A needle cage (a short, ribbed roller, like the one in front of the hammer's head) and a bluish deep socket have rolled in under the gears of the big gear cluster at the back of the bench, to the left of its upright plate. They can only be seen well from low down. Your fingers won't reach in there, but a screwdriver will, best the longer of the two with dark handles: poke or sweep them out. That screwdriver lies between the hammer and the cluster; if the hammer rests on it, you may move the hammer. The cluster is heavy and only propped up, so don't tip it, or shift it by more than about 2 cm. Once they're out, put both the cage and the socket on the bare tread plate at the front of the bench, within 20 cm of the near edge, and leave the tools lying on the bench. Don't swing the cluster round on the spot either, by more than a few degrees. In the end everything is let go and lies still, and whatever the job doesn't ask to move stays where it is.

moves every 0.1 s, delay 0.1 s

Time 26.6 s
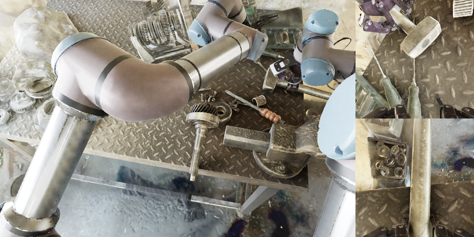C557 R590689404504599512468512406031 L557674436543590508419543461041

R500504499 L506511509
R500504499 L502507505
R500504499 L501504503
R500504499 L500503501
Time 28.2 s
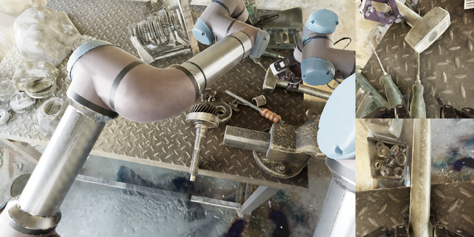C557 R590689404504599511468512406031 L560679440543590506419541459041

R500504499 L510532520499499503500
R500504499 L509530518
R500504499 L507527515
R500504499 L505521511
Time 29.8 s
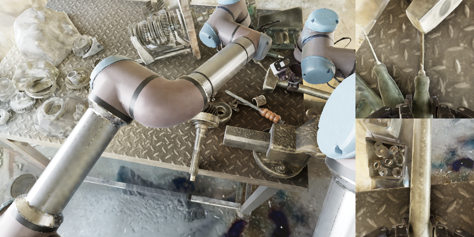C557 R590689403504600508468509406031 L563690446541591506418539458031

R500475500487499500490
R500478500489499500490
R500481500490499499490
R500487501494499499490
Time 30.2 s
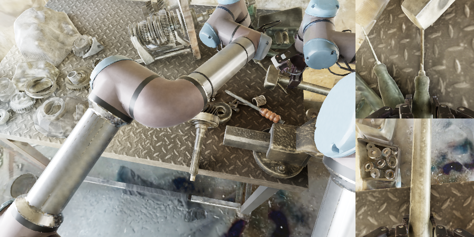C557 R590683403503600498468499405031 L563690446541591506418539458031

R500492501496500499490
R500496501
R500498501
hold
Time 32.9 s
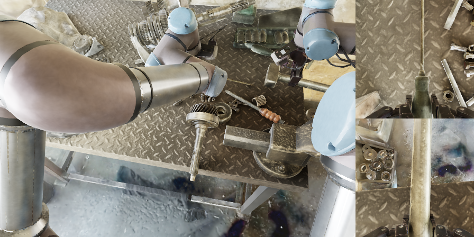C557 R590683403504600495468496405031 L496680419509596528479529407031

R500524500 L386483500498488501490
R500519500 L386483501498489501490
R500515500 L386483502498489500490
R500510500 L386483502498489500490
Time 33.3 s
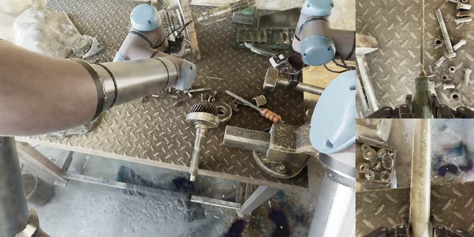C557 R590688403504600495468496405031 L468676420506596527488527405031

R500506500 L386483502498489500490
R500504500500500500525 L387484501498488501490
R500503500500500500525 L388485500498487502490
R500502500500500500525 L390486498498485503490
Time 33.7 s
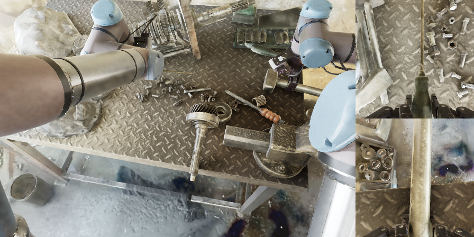C557 R590690403504600495468496405031 L441673420502597526497526403031

R500501500500500500525 L391486497498484504490
R500496500500500500521 L393486497499482505490
R500491499 L395486497499482505490
R500478498 L399488503499483505490
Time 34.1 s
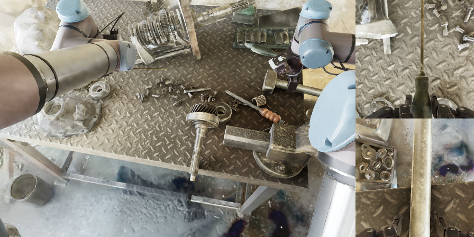C557 R590690403504600495468497405056 L415671420496597524510524403031

R501465497 L403489508499484505490
R503447491 L413494522499489505490
R506434485 L422500534498493505490
R510422474 L441507549499500504490
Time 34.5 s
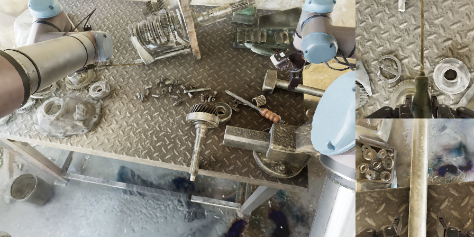C557 R590681402504600495468496405056 L392669423489597522520524405031

R513414464 L457512559499505503490
R514417459 L478516561500508502490
R514422457 L493518559500510501490
R511437463 L502516548500509500490
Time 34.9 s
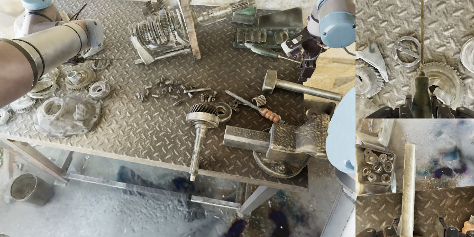C557 R593661394504600495468497405056 L383672437487597521516523404031

R509450470 L507513538500508499490
R506467479 L506509525500505499490
R504480487 L505505515500503499490
R502489492 L504502509
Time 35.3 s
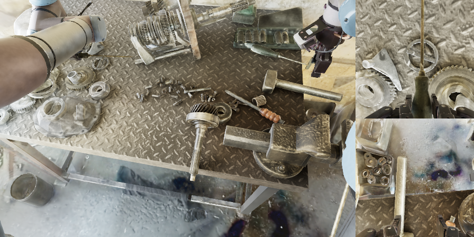C557 R595650388504600495468497405056 L384675445489597522511523403031

R501495495 L503500505
R501497497 L502499503
R501498497 L502499502
R501499498
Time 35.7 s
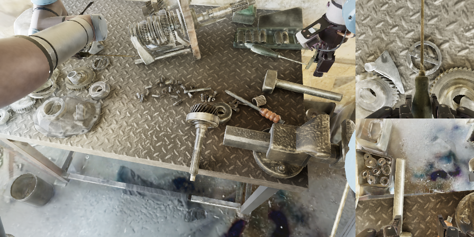C557 R595649387504600495468497405056 L385675446489597522510523403031

hold
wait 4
L503501502500501500490
L507503505500503500490
L517507513499507498490
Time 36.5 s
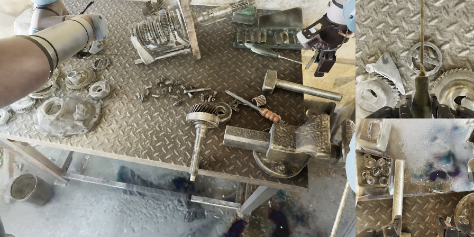C557 R596649387504600495468496405056 L385675446490597522510523403031

L526510520498510497490
L535513525498512495490
L541515527497514494490
L546517524497513493490
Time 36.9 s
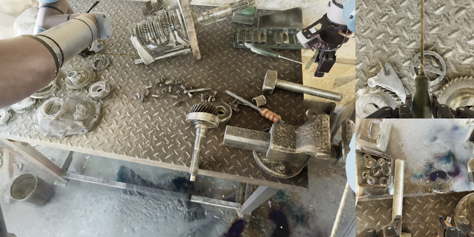C557 R596649387504600495468496405056 L392678451494598521502522402031

L548518521496511493490
L550518517496510493490
L551518513495508493490
L550517511495507493490
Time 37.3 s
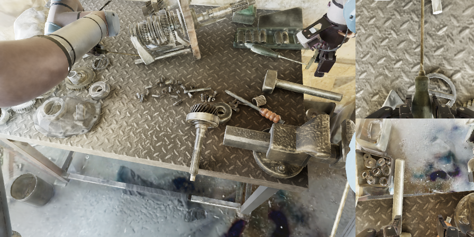C557 R596648387504600495468496405056 L403682456502598518494518402031

L550516509495507493490
L549514508495506494490
L548512507495506495490
L547510506494506496490
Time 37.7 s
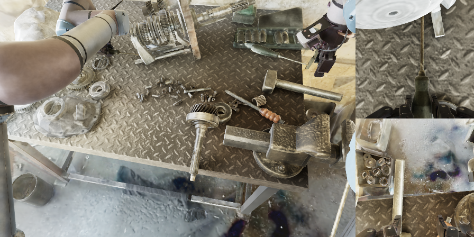C557 R596649387504600495468496405056 L415685458508599514490515402031

L546509505494505497490
L541508504494502497490
L536507502494499497490
L526505498495491498490
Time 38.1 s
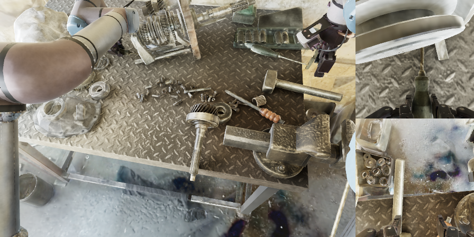C557 R596649387504600495468496405056 L426687459511599509487510401031

L518503495495485499490
L511501490494477499490
L507501487493472499490
L505500483491467498490
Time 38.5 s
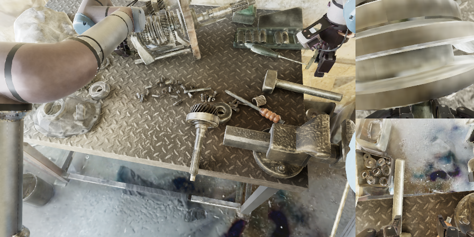C557 R596649387504600495468496405056 L430688457511599505501505400031

L504498481490463498490
L504498482489461496490
L504498483487460495490
L505498487486460494490
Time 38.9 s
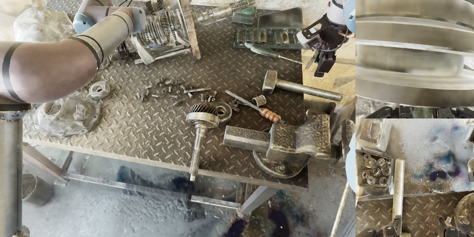C557 R596649387504600495468496405056 L431688453513599501531497405031

L504498490486460493490
L504498493486461492490
L504500494487462491490
L502500496488463490490
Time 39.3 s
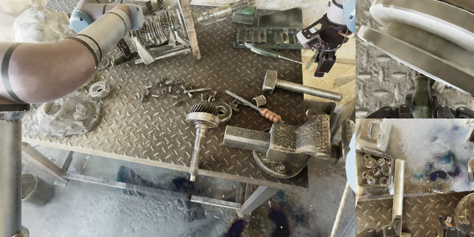C557 R596649387504600495468496405056 L433688450519598494560484421031

L500500497489464489490
L499500499490465489490
L499500501491466489490
L499500502493466490490
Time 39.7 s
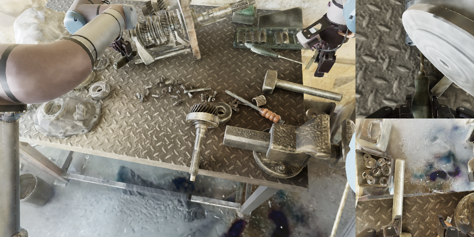C557 R596649387504600495468496405056 L433687450530595493578471444031

L499502502494467491490
L497502500496468493490
L496500500498468495490
L496498501499469496490
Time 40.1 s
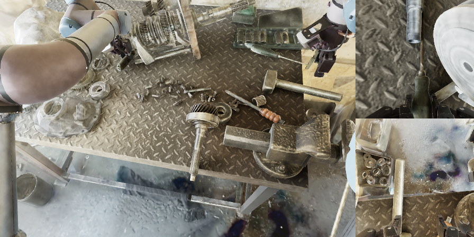C557 R596649387504600495468496405056 L433688450538593498588464469031

L496498502500469497490
L494498503500471500490
L492498504500472502490
L487498503500477507490
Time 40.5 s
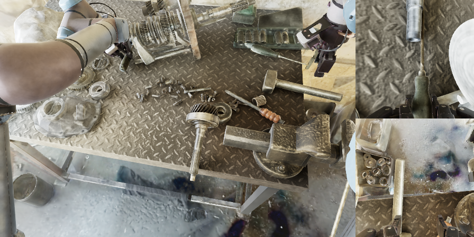C557 R596649387504600495468496405056 L432688451538592507592462492031

L484498502501480511490
L481499501500484515490
L478499500500487517490
L481499500500490516490
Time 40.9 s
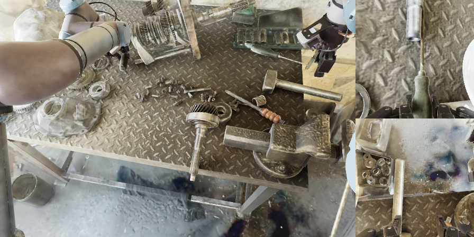C557 R596649387504600495468496405056 L428688451528595512596471507031

L483498500500493513490
L489498500500495509490
L493498500500497506490
L496498500500498503490
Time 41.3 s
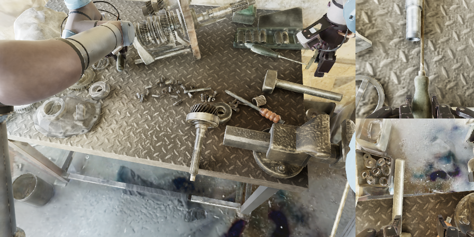C557 R596649387504600495468496405056 L424688451517598514597481513031

L498499500
hold
hold
hold
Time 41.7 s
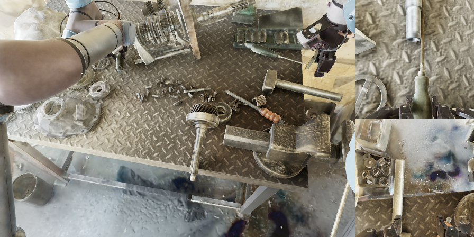C557 R596649387504600495468496405056 L424688451515598514598483514031

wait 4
L501500499500502500490
L501501499500504501490
L503502497502509501490
L505504496503514502490
L506505496504517503490
L507505497504520503490
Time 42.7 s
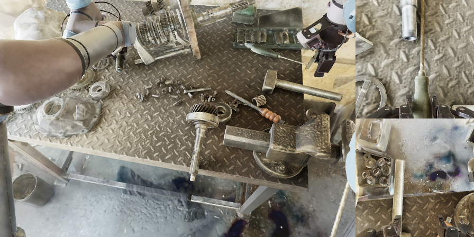C557 R596649387504600495468496405056 L424688450515598514599484506031

L506504498504517503490
L505503499503515502490
L503502499502510501520
L502501500501506501520
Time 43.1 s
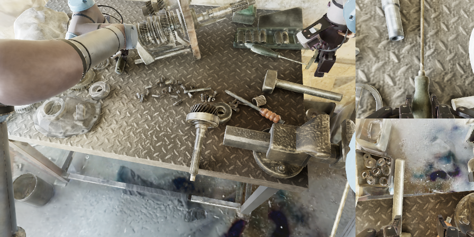C557 R596649387504600495468496405056 L426689450515598515599486491031

L501501500501503500520
L501501500500501500520
L501500500500501500513
hold
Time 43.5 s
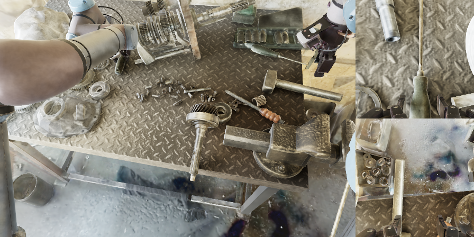C557 R596649387504600495468496405056 L426689450515598515598486488051

hold
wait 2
L500495501
L500490501
L498479503501498501500
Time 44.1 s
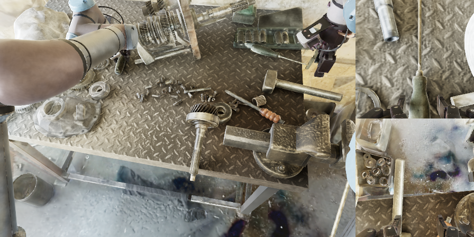C557 R596649387504600495468496405056 L426689450515598514598486488050

L497469505502496502500
L492461513503491504500
L488457521505487507500
L483460536506483510500
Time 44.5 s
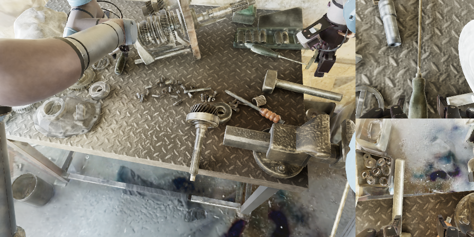C557 R596649387504600495468496405056 L425682452513598517599488492050

L479464549507480511500
L477474562507481510500
L476484571506484509500
L479494571504489506500
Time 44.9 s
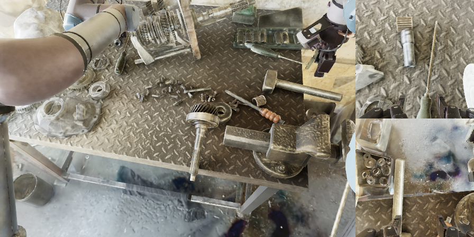C557 R596649387504600495468496405056 L420673464501597523600497507050

L482502567502493504500
L486508552501496502500
L489512537
L493511523
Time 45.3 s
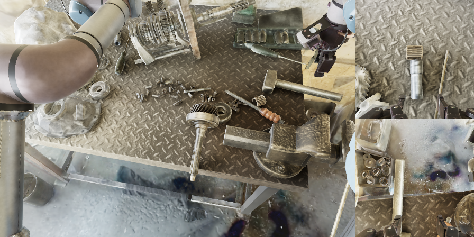C557 R596649387504600495468496405056 L417673479497597525599500512050

L495509512
L496506506
L497504503
L497503501
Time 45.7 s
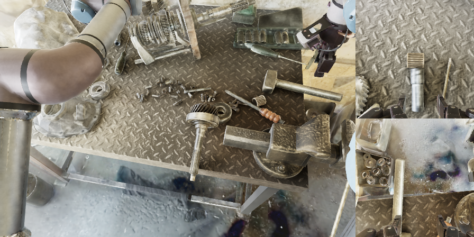C557 R596649387504600495468496405056 L417675482497597525599500513050

L497503501
L498503500
L498502500
hold
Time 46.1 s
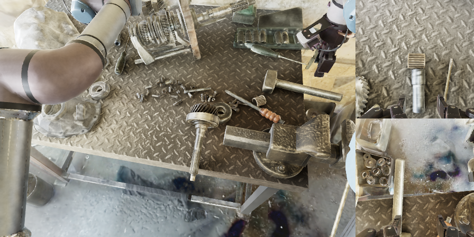C557 R596649387504600495468496405056 L416676483497597525599500513050

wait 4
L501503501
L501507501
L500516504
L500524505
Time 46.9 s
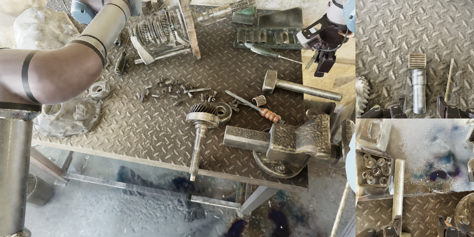C557 R596649387504600495468496405056 L416677483497597525599500513050

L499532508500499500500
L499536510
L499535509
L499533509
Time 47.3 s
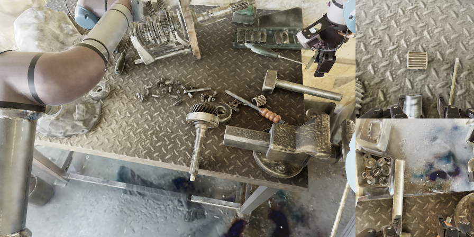C557 R596649387504600495468496405056 L416684485497597525599500513050

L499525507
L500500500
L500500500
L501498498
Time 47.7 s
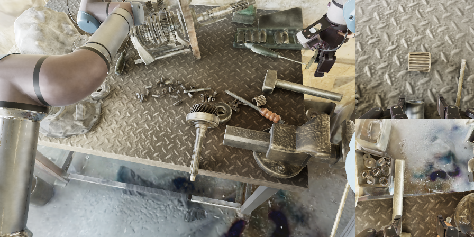C557 R596649387504600495468496405056 L415687486496597526599500514050

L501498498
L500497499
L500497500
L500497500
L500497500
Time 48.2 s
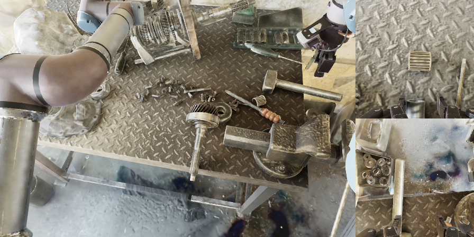C557 R596649387504600495468496405056 L415687486496597525599500514050

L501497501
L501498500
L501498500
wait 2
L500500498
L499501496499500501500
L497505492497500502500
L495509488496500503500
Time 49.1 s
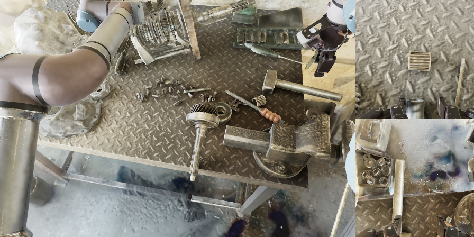C557 R596649387504600495468496405056 L415687485496597525599500514050

L495512485496501504500
L495513484496501503500
L497513486497501503500
L498509490
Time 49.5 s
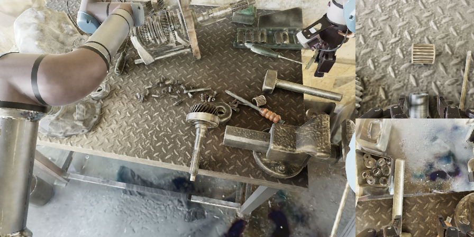C557 R596649387504600495468496405056 L414689482494597522599503513050

L499507494499500501460
L500505496500500501460
L500503498500500500460
hold
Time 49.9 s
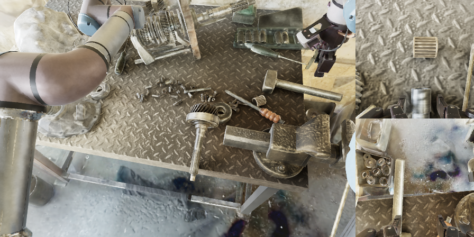C557 R596649387504600495468496405056 L413691480493598521599504513035

L500501500500500500464
L500501500500500500471
L500501500500500500471
L500501500500500500471
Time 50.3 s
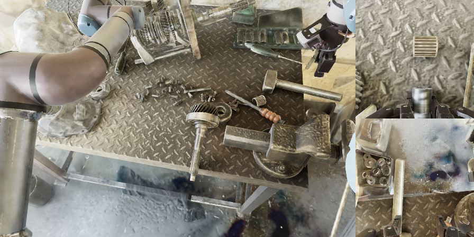C557 R596649387504600495468496405056 L413691480493597521599504513029

L501495498
L501489497
L502474493
L504459489
L506449476
L508444463
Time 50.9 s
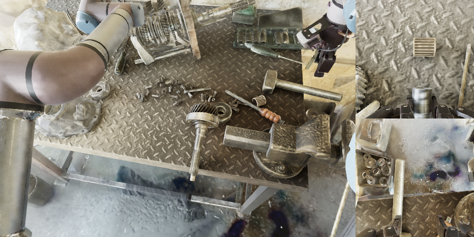C557 R596649387504600495468496405056 L414684478493598521599504513029

L510450442
L512458424
L515469409
L518478398
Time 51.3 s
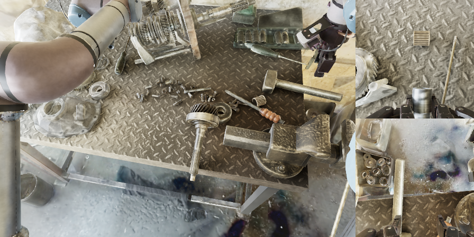C557 R596649387504600495468496405056 L416673464493598521599504513029

L524488392500503500490
L529495390500504500490
L536502390500507500490
L542508391500508500490
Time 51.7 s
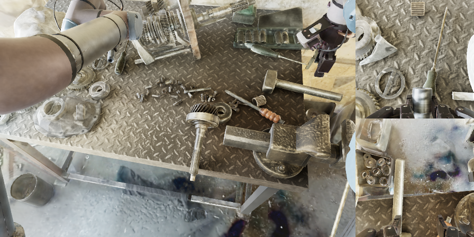C557 R596649387504600495468496405056 L422670438494598521599504511029

L546511393500509500490
L549514394500510500490
L550515395500510500490
L550516395500511500490
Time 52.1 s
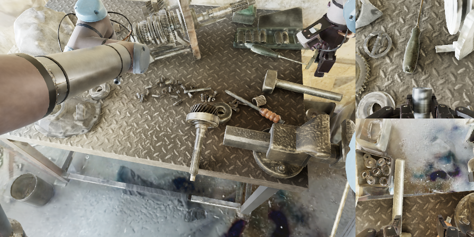C557 R596649387504600495468496405056 L434673412496598521600504503029

L546521401501510501490
L541525406501509501490
L532532419501507501490
L524537431500505500490
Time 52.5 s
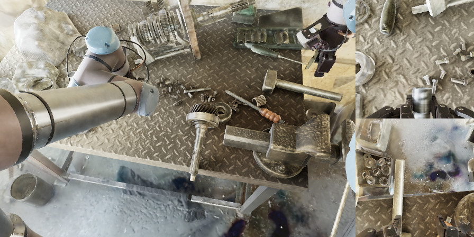C557 R596649387504600495468496405056 L445678388497598522600504495029

L516537449
L510536463
L505528477
L502521486
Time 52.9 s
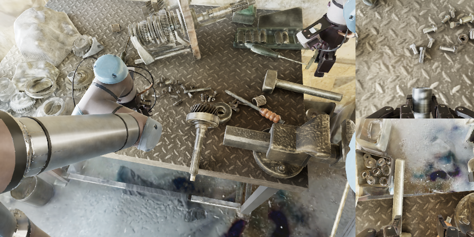C557 R596649387504600495468496405056 L448687376498598522600504492029

L501514493500500500525
L500508496500500501525
L500505498500500501525
L500503499500500501525
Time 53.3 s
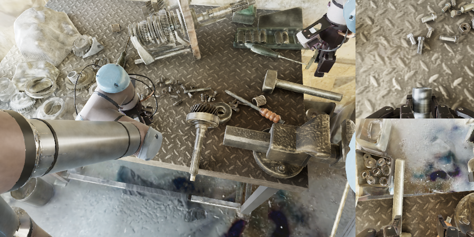C557 R596649387504600495468496405056 L449690375498598522600504492037

L500502500500500500517
hold
hold
hold
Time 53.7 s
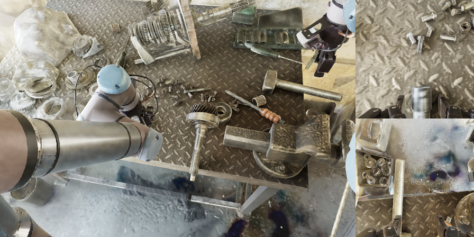C557 R596649387504600495468496405056 L449690375498597522600504492054

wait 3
L500494500
L500489500
L498478505
L496468510501499500500
L489462525503498500500
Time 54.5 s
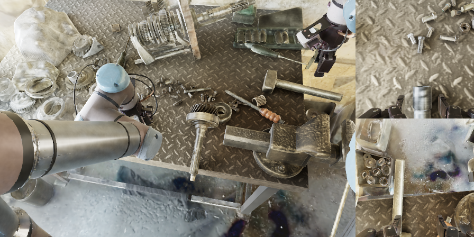C557 R596649387504600495468496405056 L448687375498598522600504492054

L483458538504497500500
L474463558506495499500
L466468574508494499500
L460474587509493499500
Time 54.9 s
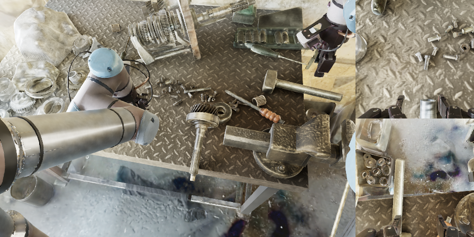C557 R596649387504600495468496405056 L444678385498597525600504495054

L456479595510492499500
L454481599510492499500
L453482601511492499500
L453483602511492499500
